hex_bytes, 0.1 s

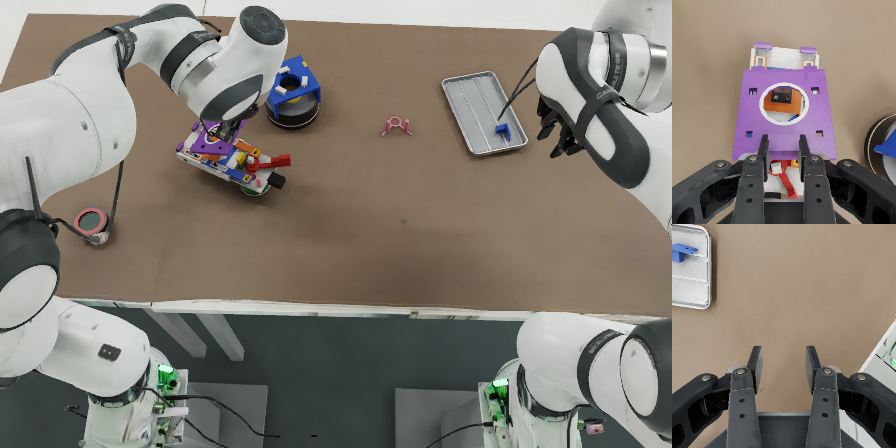R 408 784 556, -1 100 -2, 38 -1 -93, 40. L -195 858 633, -30 94 16, 36 -4 93, 27. Camera 1031, 2 90 44, 100 -2 0

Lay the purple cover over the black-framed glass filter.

80080080080080080089A7FD7EC83680483C833FED
